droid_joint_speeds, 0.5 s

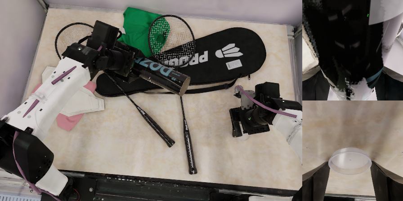R joints -2 100 60 -48 0 -17, 263 -328 17, 0 -1 -100, 26 -96 1, 65. L joints -17 111 93 -42 16 -90, 437 89 144, 37 -40 -83, 83 -25 49, 62. Camera 154 23 771, 25 2 -97, 10 -99 0

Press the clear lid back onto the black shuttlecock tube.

[0.00, -0.24, 0.22, -0.37, -0.07, 0.00, 0.33, 0.00, 0.00, 0.00, 0.00, 0.00, 0.00, 0.76]
